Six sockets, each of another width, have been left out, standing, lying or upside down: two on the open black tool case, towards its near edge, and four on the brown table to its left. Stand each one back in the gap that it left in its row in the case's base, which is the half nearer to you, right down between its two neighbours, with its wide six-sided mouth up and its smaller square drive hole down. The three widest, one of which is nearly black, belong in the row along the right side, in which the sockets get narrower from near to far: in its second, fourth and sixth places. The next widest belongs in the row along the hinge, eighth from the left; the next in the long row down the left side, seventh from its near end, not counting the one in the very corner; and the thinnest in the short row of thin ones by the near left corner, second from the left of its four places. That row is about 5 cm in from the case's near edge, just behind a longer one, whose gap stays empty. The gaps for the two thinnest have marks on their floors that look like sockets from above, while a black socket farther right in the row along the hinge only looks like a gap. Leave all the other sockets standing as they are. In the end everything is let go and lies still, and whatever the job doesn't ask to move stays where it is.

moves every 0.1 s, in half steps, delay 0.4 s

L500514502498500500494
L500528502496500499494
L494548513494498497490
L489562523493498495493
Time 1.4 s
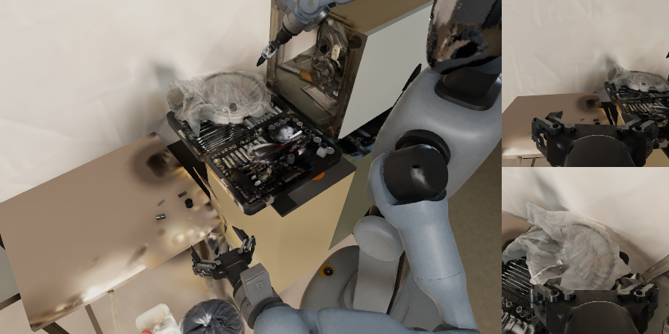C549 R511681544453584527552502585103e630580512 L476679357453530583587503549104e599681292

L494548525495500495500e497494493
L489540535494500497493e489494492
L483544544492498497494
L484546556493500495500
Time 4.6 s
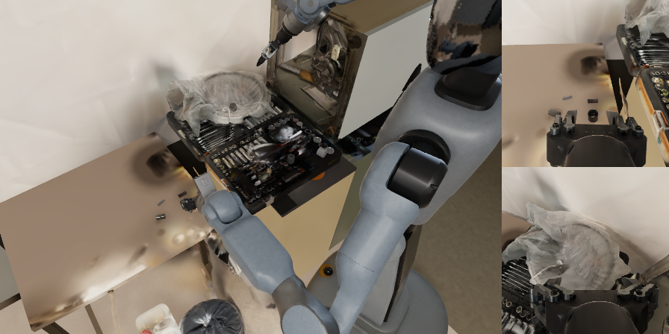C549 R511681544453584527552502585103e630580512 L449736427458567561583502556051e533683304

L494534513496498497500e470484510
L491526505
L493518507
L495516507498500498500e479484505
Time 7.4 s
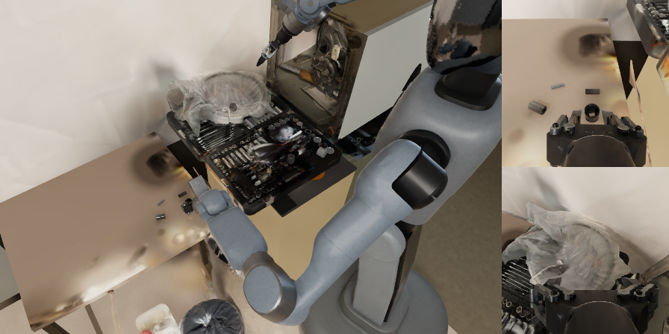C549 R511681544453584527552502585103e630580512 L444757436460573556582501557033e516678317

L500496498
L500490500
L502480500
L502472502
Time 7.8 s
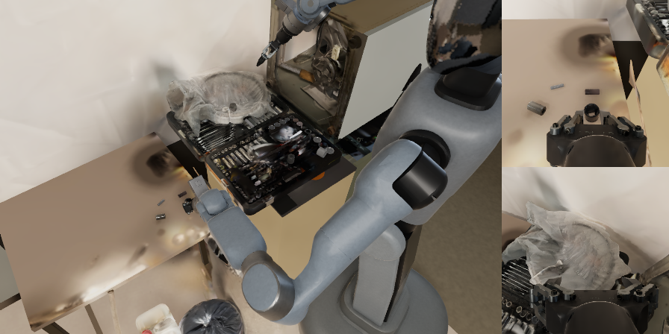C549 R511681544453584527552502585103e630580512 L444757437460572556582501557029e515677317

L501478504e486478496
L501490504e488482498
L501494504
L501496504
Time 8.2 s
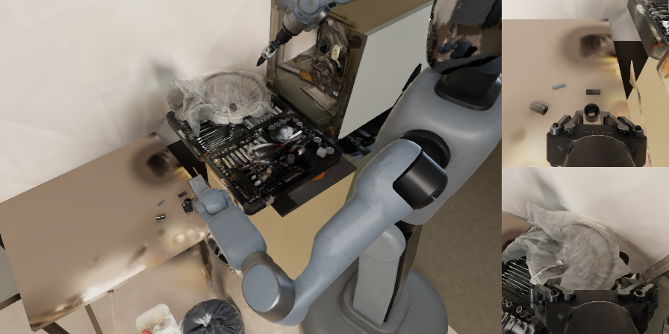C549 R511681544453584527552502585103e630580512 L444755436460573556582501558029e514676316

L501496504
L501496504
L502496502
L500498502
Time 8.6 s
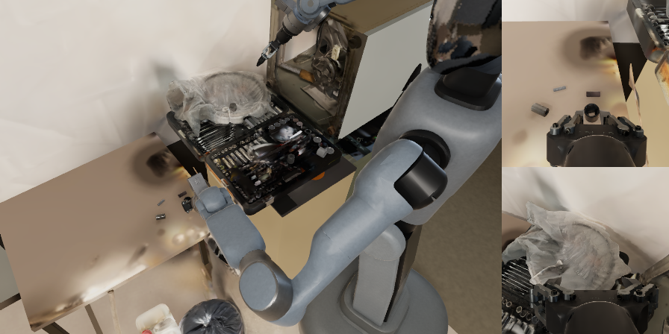C549 R511681544453584527552502585103e630580512 L444754436460573556582501558029e513674315

hold
hold
hold
hold
L500490500498504500490
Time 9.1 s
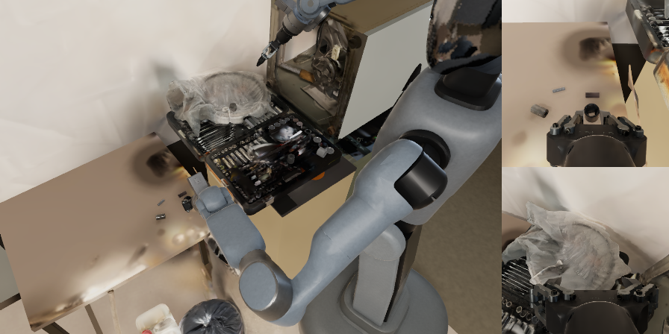C549 R511681544453584527552502585103e630580512 L444754436460572556582501557029e513673315

L502482500498506500490
L504458503500514500490
L511440506500520500490
L522418513500526502490e477440480
L539410524500530500490e476438484
L558414533500534500490
L567422538500534502490
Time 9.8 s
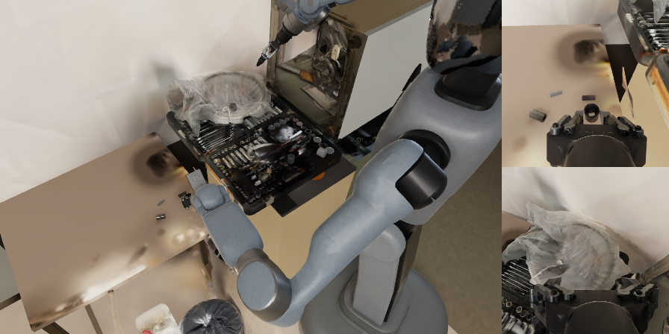C549 R511681544453584527552502585103e630580512 L445747437466573559587500550029e511668314

L569444536500530500490
L563456536500526500490
L556468529498522500490e485474508
L558470531500522500490e482472510
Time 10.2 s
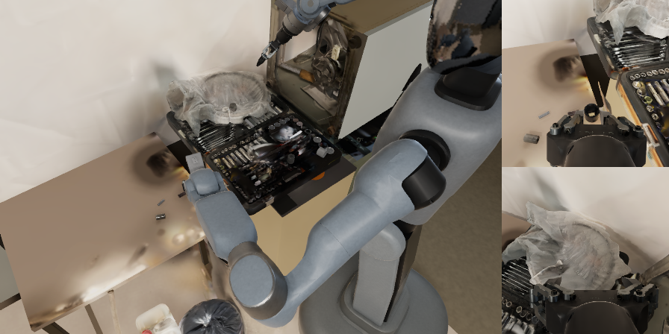C549 R511681544453584527552502585103e630580512 L455730443480573565596501529029e507659312

L560470531500524500490
L558474531500522500490
L562478533500522500490
L566482534500524500490
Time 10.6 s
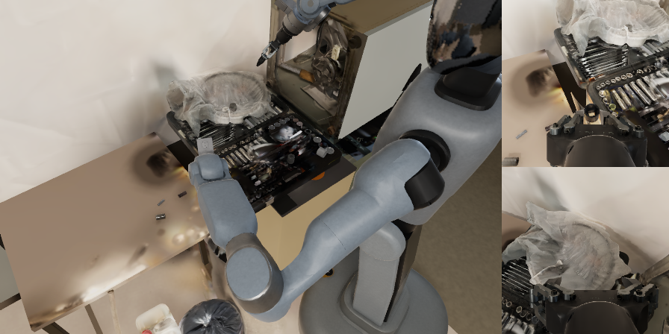C549 R511681544453584527552502585103e630580512 L466724448490573567599500514029e505656313

L564482534500524500490e482484524
L562484531500522500490e480480527
L564486534500522502490
L566488534500522500490
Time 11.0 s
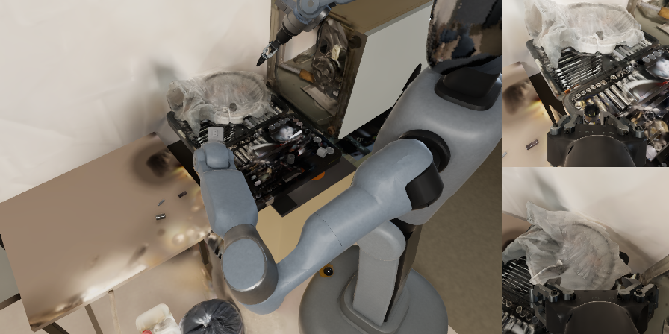C549 R511681544453584527552502585103e630580512 L480718456503573568600500496029e502653317

L566490534498524500490
L562492533498524500490
L562494533500522500490e480484540
L558498531500520500490e480480541
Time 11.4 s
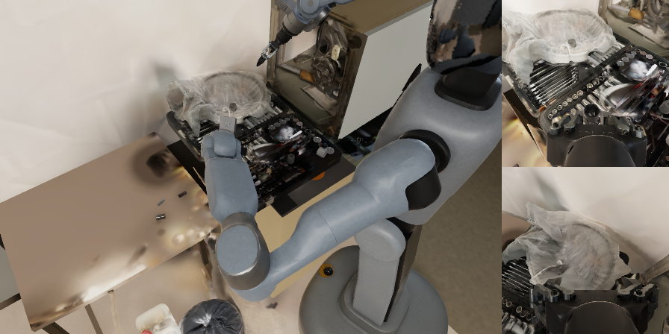C549 R511681544453584527552502585103e630580512 L491716461512573567598501482029e499652321

L560498533500522502490
L560498535500522500490
L560502533500522500490
L560504533500522502490
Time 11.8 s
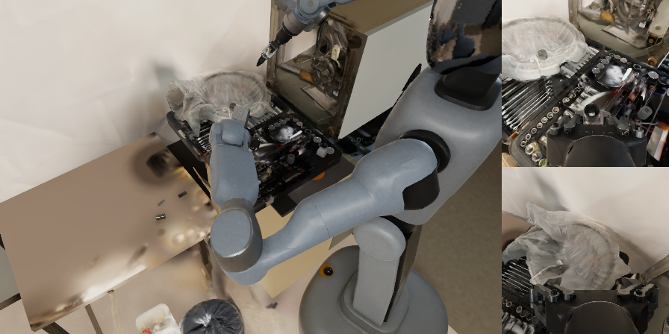C549 R511681544453584527552502585103e630580512 L506715469524573564593500464029e495651331

L560504533498522500490e486482557
L560506533498522500490e485480560
L554508534500522502490
L558510533500522500490
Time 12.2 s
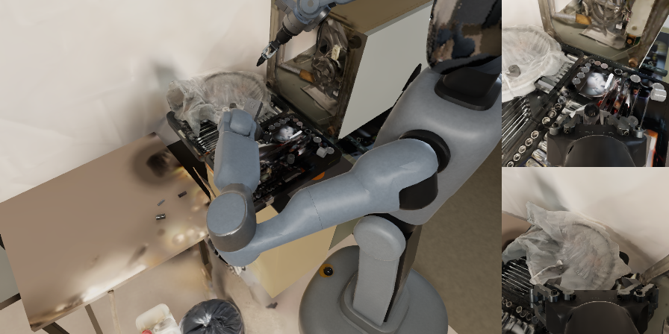C549 R511681544453584527552502585103e630580512 L519715476534574559586501449029e492650341

L558514531500520500490
L556516532500520502490
L556516532498522500490e500488569
L556520532498522500490e503488573
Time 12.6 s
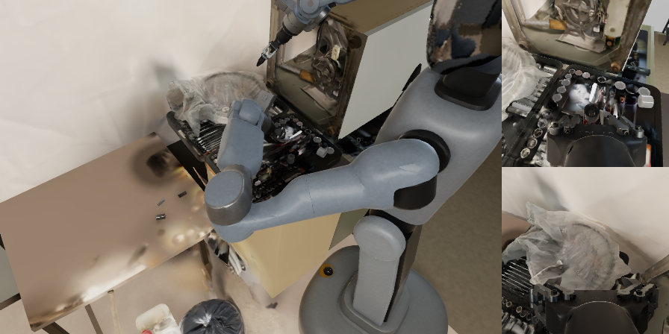C549 R511681544453584527552502585103e630580512 L532716482543574552577501436029e491649353

L550524532500520502490
L549526527500520502490
L530518519500512500490
L518520515498508500490
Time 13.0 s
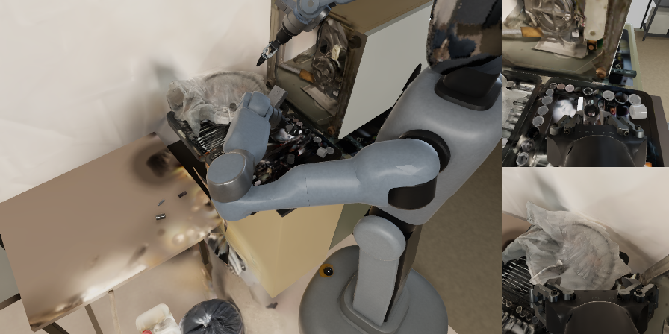C549 R511681544453584527552502585103e630580512 L545719489551574545566501425029e491649366

L516522513498508500490
L522522513500510500490
L515520508500508500490
L511518506498506500490
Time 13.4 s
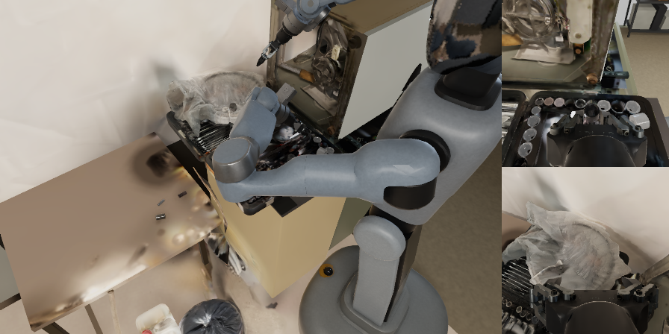C549 R511681544453584527552502585103e630580512 L552723493555574539557501418029e493649376

L509514505
L509512505500504500490
L508512503
L510512503498504500490
